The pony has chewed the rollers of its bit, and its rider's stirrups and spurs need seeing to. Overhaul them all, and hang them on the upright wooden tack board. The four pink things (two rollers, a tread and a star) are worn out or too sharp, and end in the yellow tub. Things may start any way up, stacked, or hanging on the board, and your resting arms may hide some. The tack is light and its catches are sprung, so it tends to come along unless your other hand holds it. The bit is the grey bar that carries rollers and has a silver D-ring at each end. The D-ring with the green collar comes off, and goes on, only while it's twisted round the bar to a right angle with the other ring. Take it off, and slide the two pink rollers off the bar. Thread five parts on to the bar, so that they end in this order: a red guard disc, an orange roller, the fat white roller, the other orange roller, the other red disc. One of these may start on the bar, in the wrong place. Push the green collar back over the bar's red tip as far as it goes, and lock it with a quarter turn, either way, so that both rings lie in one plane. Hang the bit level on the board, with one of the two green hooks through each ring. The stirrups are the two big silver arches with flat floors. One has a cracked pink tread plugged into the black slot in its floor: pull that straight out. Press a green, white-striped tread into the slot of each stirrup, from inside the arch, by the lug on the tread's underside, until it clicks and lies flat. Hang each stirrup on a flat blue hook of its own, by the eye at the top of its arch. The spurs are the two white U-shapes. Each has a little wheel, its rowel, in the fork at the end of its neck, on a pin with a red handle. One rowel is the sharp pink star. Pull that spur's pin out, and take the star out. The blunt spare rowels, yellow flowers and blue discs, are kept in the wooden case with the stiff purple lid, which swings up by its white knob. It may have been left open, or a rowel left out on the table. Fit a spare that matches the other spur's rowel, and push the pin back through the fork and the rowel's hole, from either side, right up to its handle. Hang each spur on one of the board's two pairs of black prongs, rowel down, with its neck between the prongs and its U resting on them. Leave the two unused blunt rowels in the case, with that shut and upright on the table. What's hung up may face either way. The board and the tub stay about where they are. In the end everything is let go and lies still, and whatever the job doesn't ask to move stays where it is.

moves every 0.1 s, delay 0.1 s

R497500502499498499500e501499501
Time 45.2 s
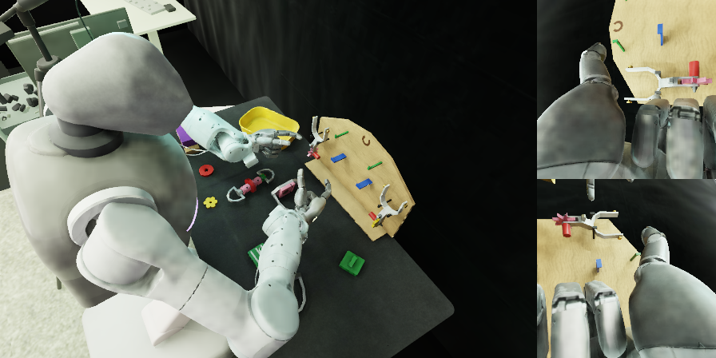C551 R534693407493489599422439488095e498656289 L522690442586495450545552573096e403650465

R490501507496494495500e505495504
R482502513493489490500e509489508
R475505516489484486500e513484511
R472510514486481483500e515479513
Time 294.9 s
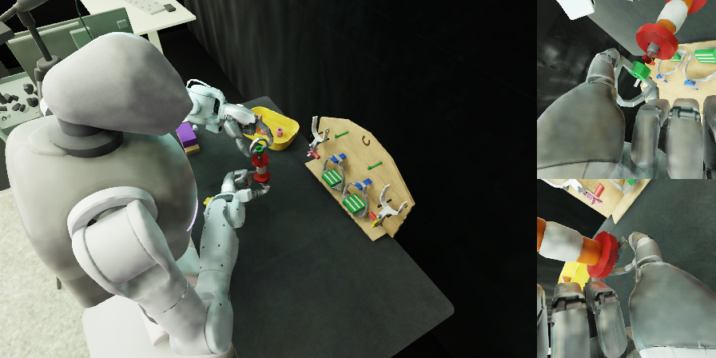C551 R494707417585507552551509414064e463686293 L491672421536578449586494551064e374652466

L500503500
L500503500
L500503500
L500503500500501499490
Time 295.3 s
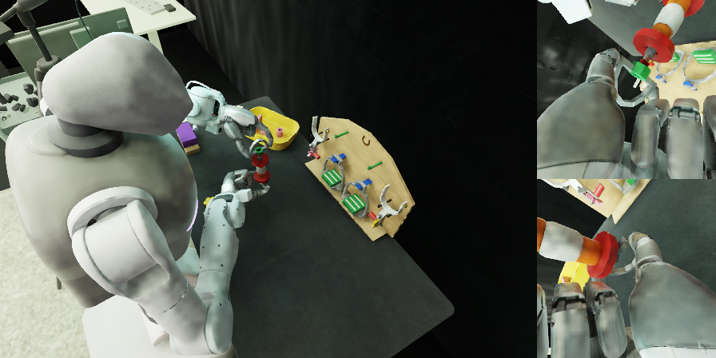C551 R494707417585507552551509414064e463686293 L491674421537578449586492551064e374652466

L500503500
L500503500
L500503500
L501504500
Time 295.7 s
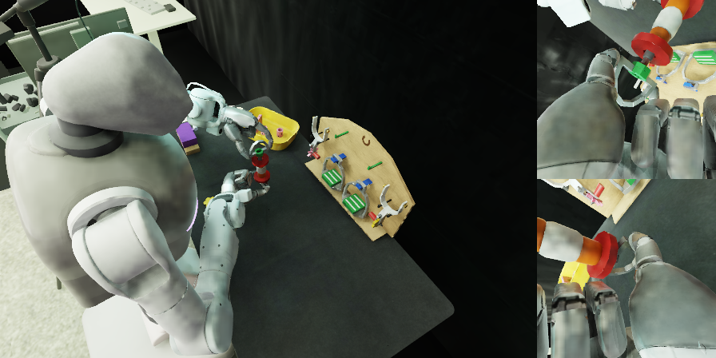C551 R494707417585507552551509415064e463686293 L491675421537578449586492550064e373652466

L500504500
L500503500
L500503500
L500504500
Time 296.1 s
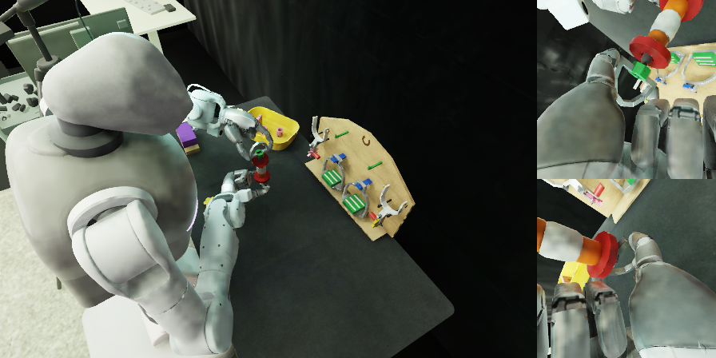C551 R494707417585507552551509415064e463686293 L491677421537578449586492550064e373653466

L500504500
L500504500
L500504500
L500504501
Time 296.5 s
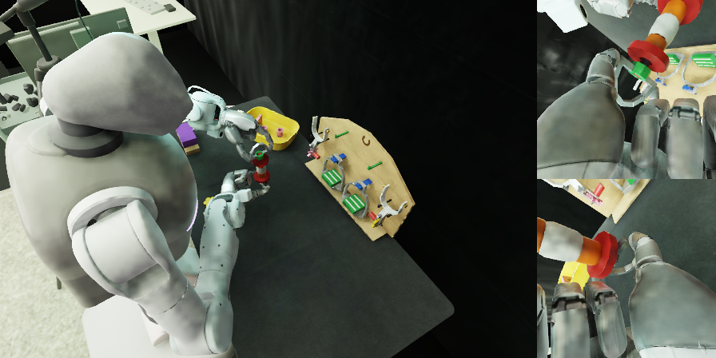C551 R494707417585507552551509415064e463686293 L492678421537578449586492550064e373653465

L500504501
L500504500
L500504500
L500503501
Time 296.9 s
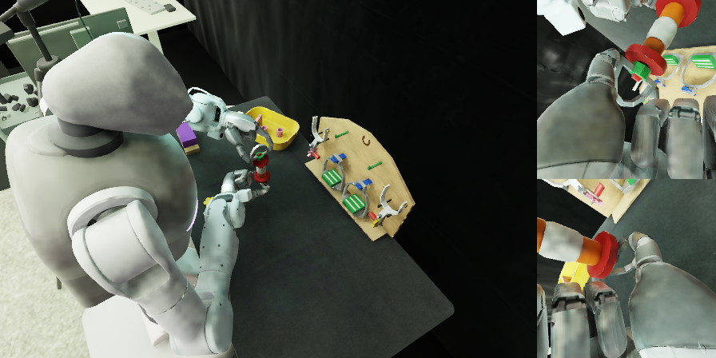C551 R494707417585507552551509415064e463686293 L492679421537578449586491550064e373654465

hold
hold
hold
R500500500500493500490 L501500501501507500490
R501500500499485500490 L501500501501514500490
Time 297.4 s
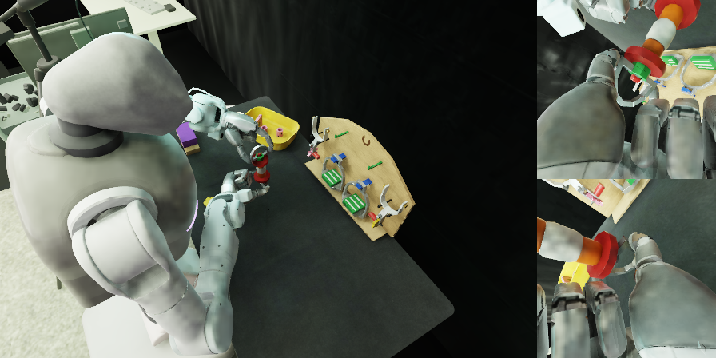C551 R494707417585507552551509415064e463686293 L492680421537578449586491550064e373654465

R502499500499483500490 L501499501501516500490
R501499500499483500490 L502499500501516500490
R501500500499483500490 L502500500501516499490
R501500500499482500490 L501500500501516499490
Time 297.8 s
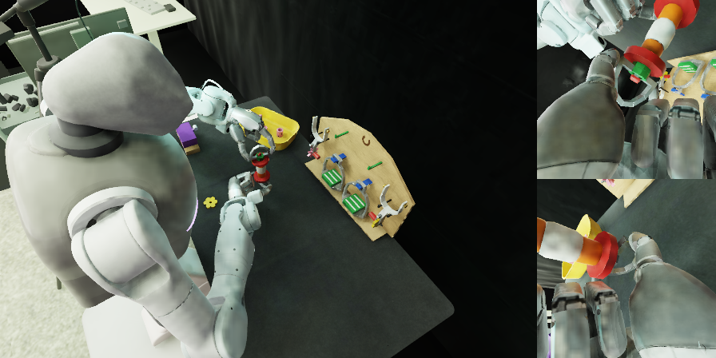C551 R495707418568508573573508432064e472680289 L492680421523578442596490525064e379652467

R501499500499482500490 L501499500501516500490
R501499500499483500490 L502499500501517500490
R501500500499483500490 L502500499501517500490
R500499500500483500490 L502499499501516500490
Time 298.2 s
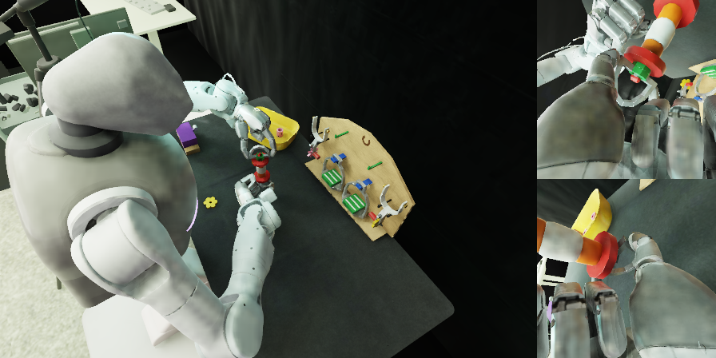C551 R495707418546510588588507453064e481675289 L493680422508579440599490500064e387651467

R500499500499483500490 L501499499501516500490
R500499500499482500490 L502500500501516500490
R500499501500490500490 L502499500500509500490
Re507494502
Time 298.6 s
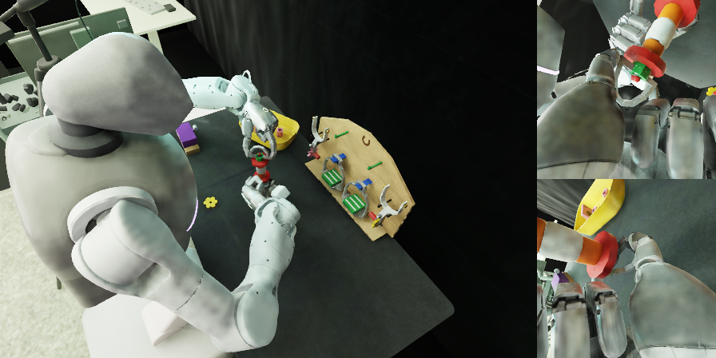C551 R496707417524510597597506476064e487671293 L493680421494580440597490477064e396650467

Re505495500
hold
hold
hold
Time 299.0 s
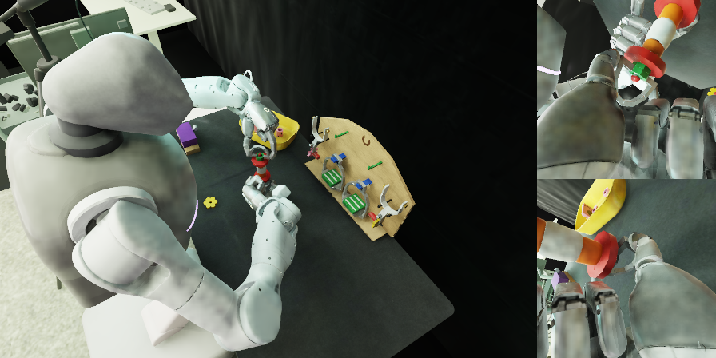C551 R496707418523510597597506476064e489669293 L493680422493580440597490476064e397650467

L499499500
L499498500
L499497500
L499497500
L499498500e500493504
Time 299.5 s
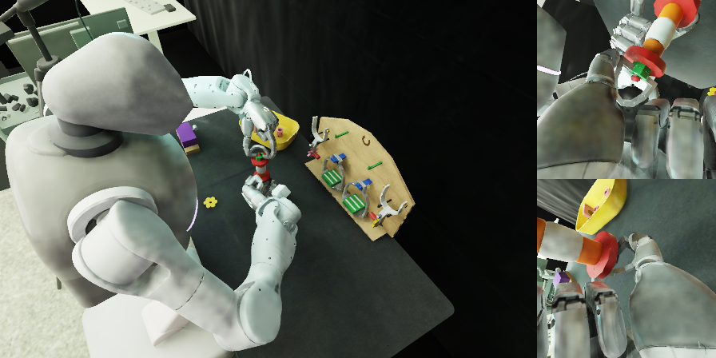C551 R496707418523510597597506477064e489669294 L493679422494580440597490476064e397650467

Le500493503
hold
hold
hold
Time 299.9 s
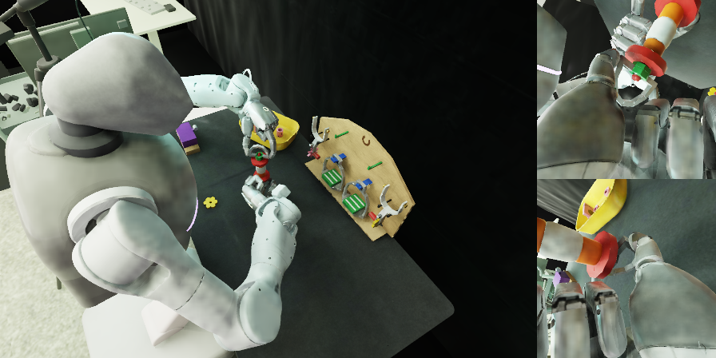C551 R496706418523510597597507477064e489669294 L493679422493580440597490476064e397648468

L500498500
L500497500
L500497500
L500496499
L500497499
L500498500e501494503
L500498500e501494503
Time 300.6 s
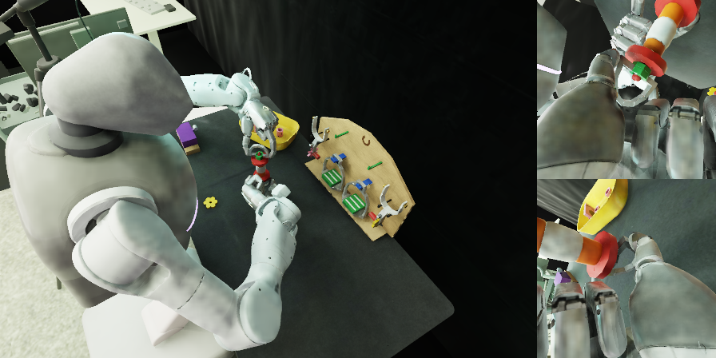C551 R496706418523510597597507477064e489669294 L493679422493580441597491477064e397648468

L500497500
L501498499
L501498499
L500498499
L500498500
L500499500
L500501499
R500502499499500500532
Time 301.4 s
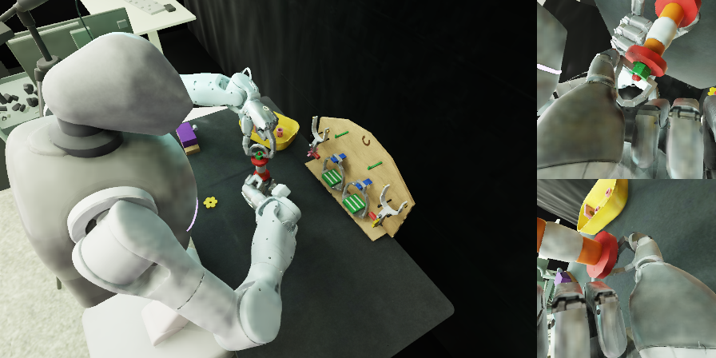C551 R496706418523510597597507477064e489669294 L493679422493580440597491477064e397646469

R500501499499500500532e504496500
R500501500500500500522e504496500
hold
hold
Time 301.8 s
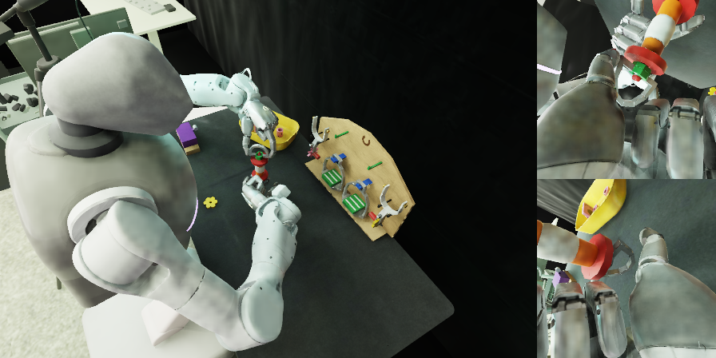C551 R496707418523511597597507477089e490668294 L493679422493580440597490476064e397646469

hold
hold
R499499496
R498498492
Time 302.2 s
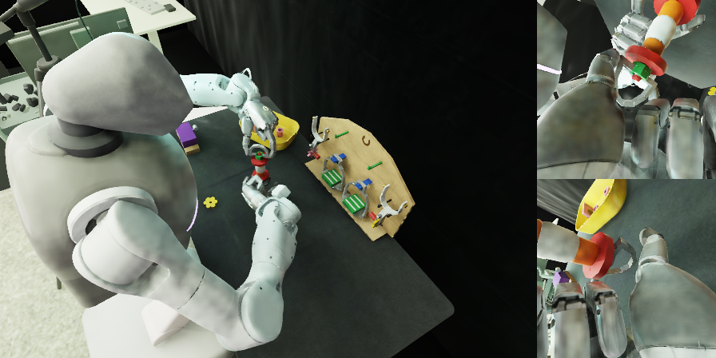C551 R496707418523511597597507477089e490668294 L493679422493580440597490476064e397646469

R498499492
R499499493 Le501493503
R499499494e506492495 Le501492503
R499499494e507491495
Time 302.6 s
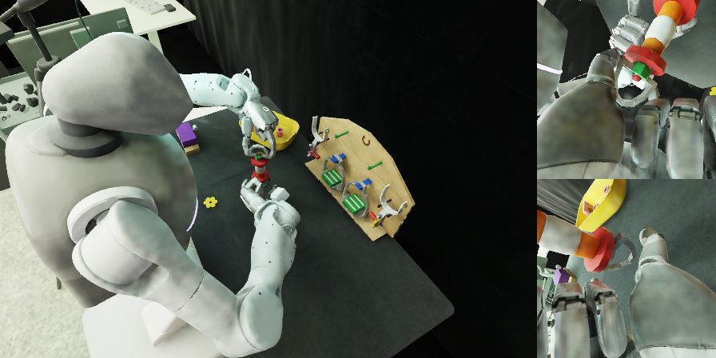C551 R495706414523511597597506477089e490667290 L493679421493580440597490476064e397645469

R500498495
R499499495
R499499496
R499499496
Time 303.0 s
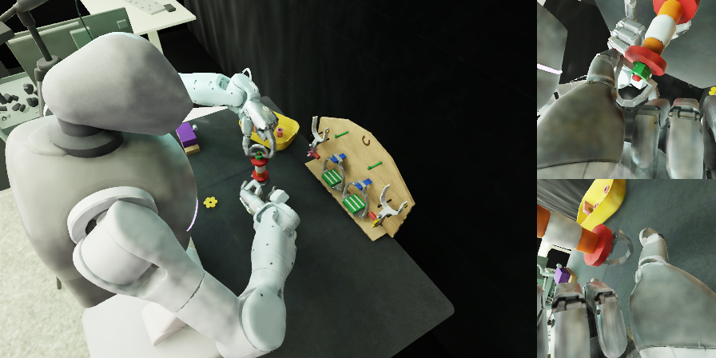C551 R494706412523510597597506477089e491665288 L493679422493580440597490476064e397644470

R500499497
R500499497 Le501493503
R499499497e504494498 Le501492503
R499499497e505493498
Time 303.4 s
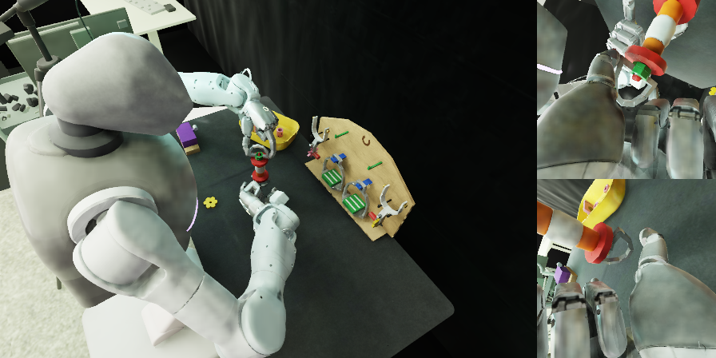C551 R494706411522511597597506477089e491664287 L493679421493580440597490476064e397643470

R500498497
R500498497
R499499497
R499499496
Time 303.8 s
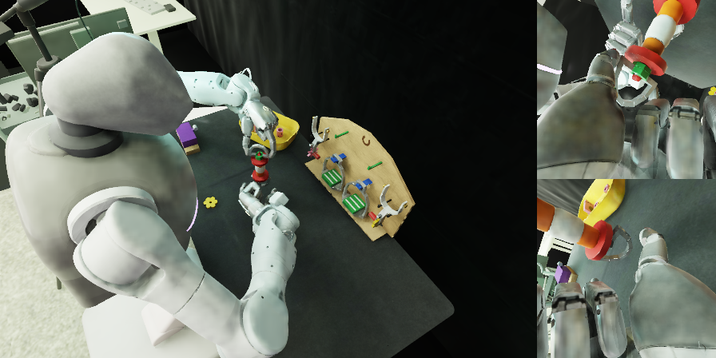C551 R494705409523510597597506477089e492662286 L493679422493580440597490476064e397642470

R499499496
R499499497
hold
Le501495502
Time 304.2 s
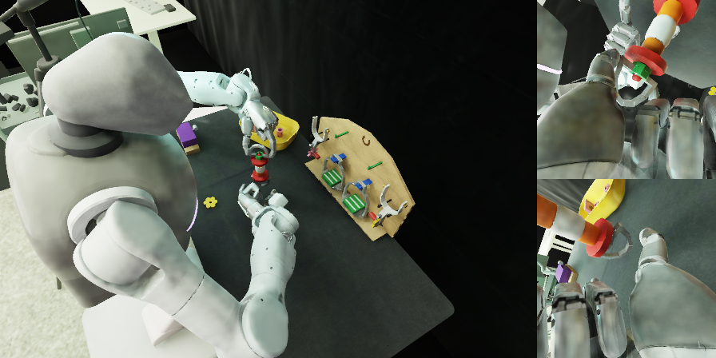C551 R493705408523510597597506477089e492662285 L493679422493580440597490476064e397642470

Le501495502
hold
hold
hold
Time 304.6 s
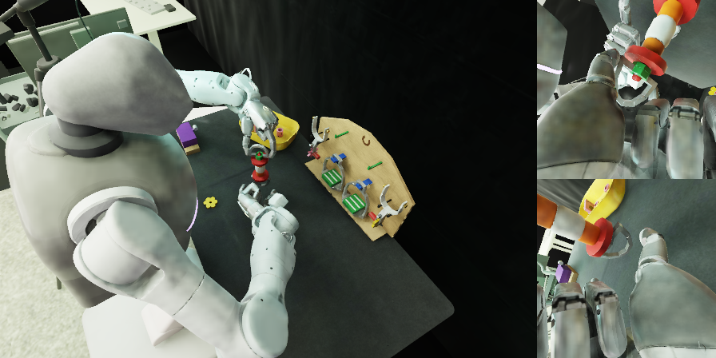C551 R493705408523511597597507477089e492661283 L493679422493580440597490476064e397641471

R508498492499501499500e499497493
R525495471498505496500e495488475
R541490448496508492500e490477457
R547485434494508489500e486467450
R541481433492506488500e485460453
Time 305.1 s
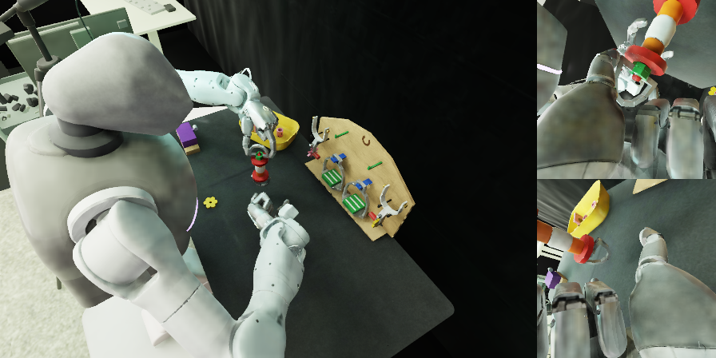C551 R506701392532512594595497468089e489654272 L493679422493580440597490476064e397641471

R530481445492504489500e487462464
R516487466494502492500e491474479
R505496487497501497500e496490492
R501501498
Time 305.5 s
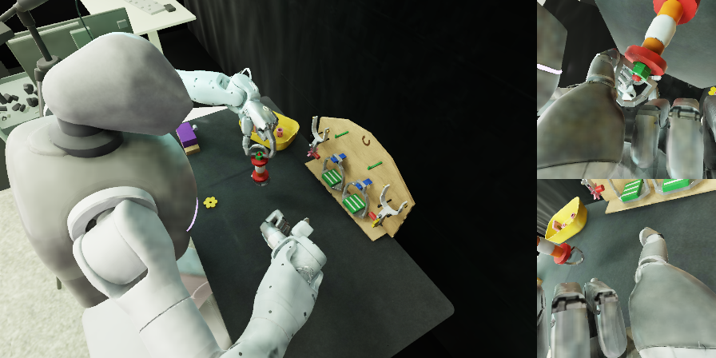C551 R517694373539516591591481464089e484642258 L493679422493580440597490476064e397641471

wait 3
L500500500e501500500
L501498498498499501490e501500500
L502496495495498502490e501500500
L502495493493497503490e501500500
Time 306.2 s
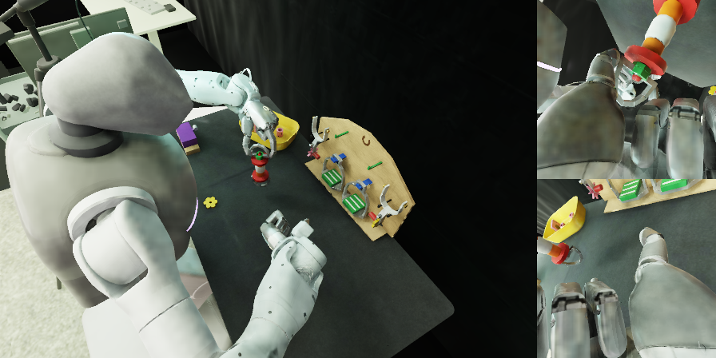C551 R517694372539516591591481464089e484641258 L493678421493578438597491478064e397641471

L503494492491495504490e500500500
L504493492490494505490e500500500
L505492492488494506490e501500500
L505491491487493507490e501500500
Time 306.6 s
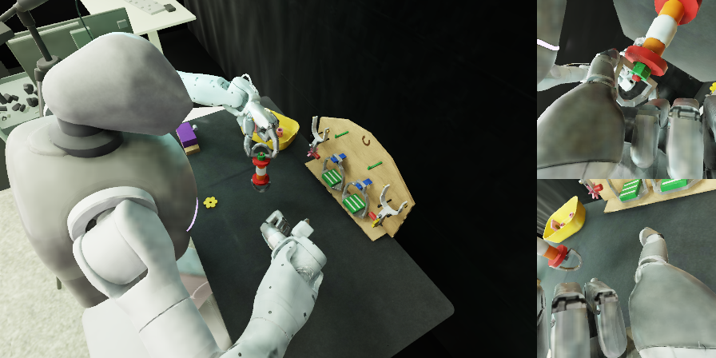C551 R517694372539516591591481464089e484641258 L495675417494568427599495487064e398641471

L506492491486492508490e501500500
L507492493484492510490e501500500
L507492494484492511490e502500500
L507493494484492512490e501500500
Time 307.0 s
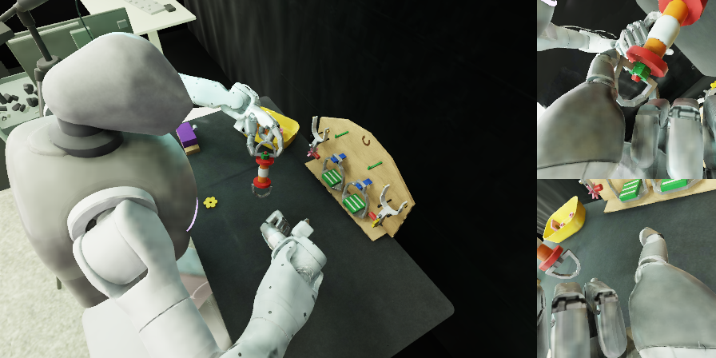C551 R517694372539516591591481464089e484641258 L498671414496548412600507499064e398641471

L507495496484491514490e501500500
L507497497483491515490e500500500
L507498498483492515490e501500500
L506500499484492516490e501500500
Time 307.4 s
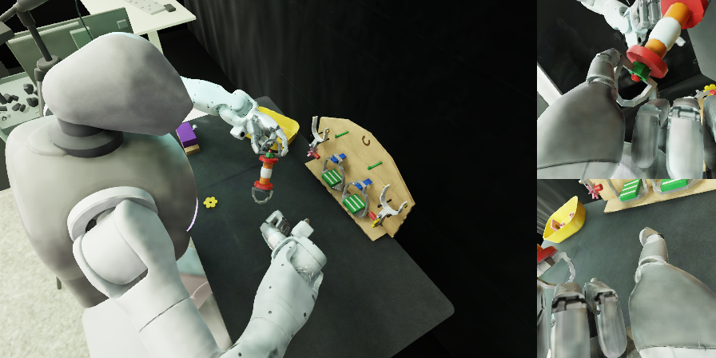C551 R517694372539516591591481464089e484641258 L501669412501523403595530508064e398641471

L506501500484493516490e500500500
L505503500484494516490e501501500
L504504500485494516490e501500500
L503505500486495516490e500500500
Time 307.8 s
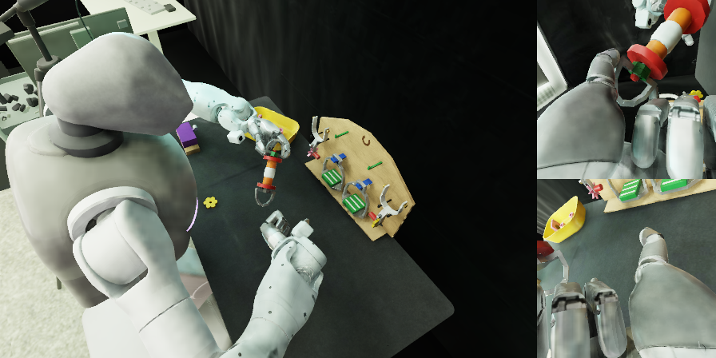C551 R517694372539516591591481464089e484641258 L503670412509499400583555507064e399641470

L502505500487496515490e501500500
L502505499488496514490e501500500
L501504499488497512490e501500500
L500504500490498511490e501500500
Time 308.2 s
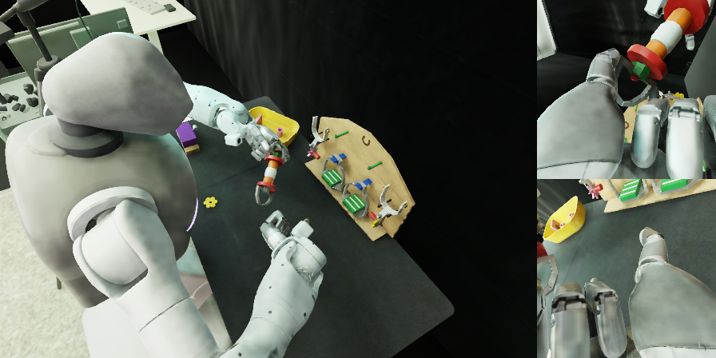C551 R517694372539516591591481464089e484641258 L504672412518483403568573500064e399641470

L500504500492498509490e500500500
L500503499493498507490e501500500
L500503499495499506490e501500500
L500501500497500503490e501501500
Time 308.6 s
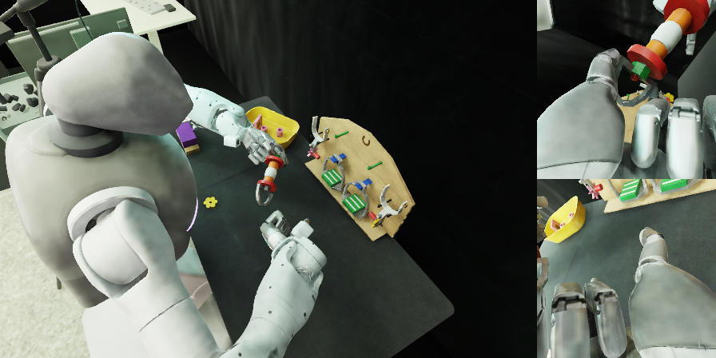C551 R517694372539516591591481464089e484641258 L504674412524474406558581492064e399641470

Le500501500
hold
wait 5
L504498501500499500490e502500500
L514494503498495501490e506499499
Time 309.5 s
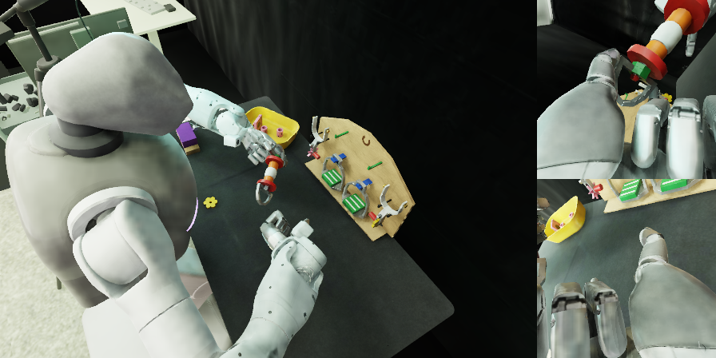C551 R517694372539516591591481464089e484641258 L505674412525473407556582491064e400641470

L527490506496489502490e512497498
L537486508495485504490e517495497
L543484511494483506490e521493496
L546486512494481508490e524491495
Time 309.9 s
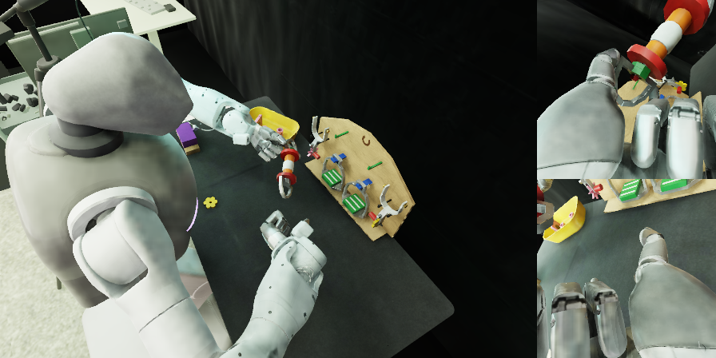C551 R517694372539516591591481464089e484641258 L518669415543468415553585495064e405639469

L546489512494479510490e526489493
L542493511494480513490e527487492
L536498509495481515490e526486491
L530501506497483516490e525485490
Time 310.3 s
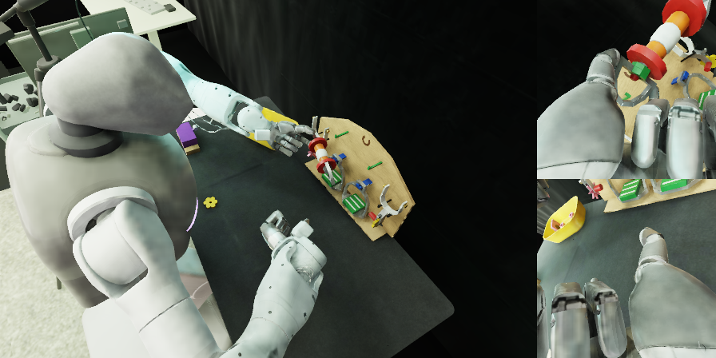C551 R517694372539516591591481464089e484641258 L537665421572472437537593501064e416634466

L523505502498485517490e524484490
L515506500499487517490e521484490
L509507497500490516490e518485491
L505506496500493513490e515487491
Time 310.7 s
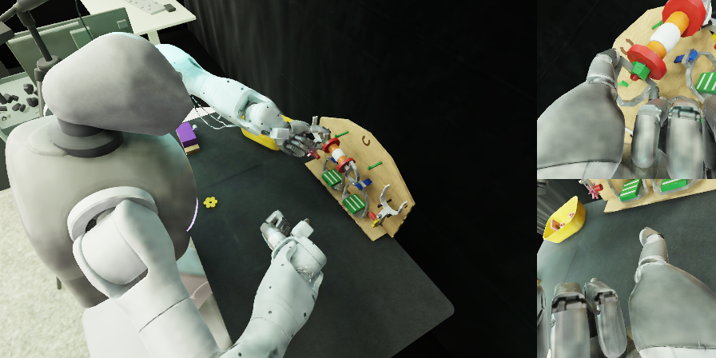C551 R517694372539516591591481464089e484641258 L545668422588489454514599503064e425628462

L502505496501495510490e510490494
L500503499501497506490e506495496
Le501498499
hold
